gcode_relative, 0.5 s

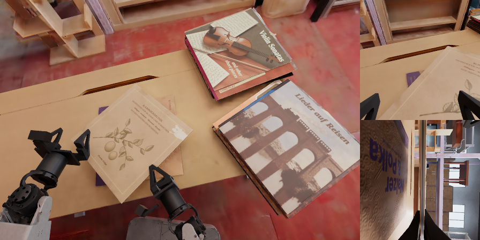R 373 11 83, 76 65 -9, 8 6 100, 4. L 443 250 173, 93 0 -36, 0 -100 -1, 89. Camera 280 -152 725, 37 14 -92, 11 -99 -10

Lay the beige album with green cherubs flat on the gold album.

T1 G91 G1 X1.0 Y-1.6 Z-20.9 A-1.5 B1.3 C0.0 S0.0
T2 G91 G1 X0.0 Y0.0 Z0.0 A0.0 B0.0 C0.0 S89.2
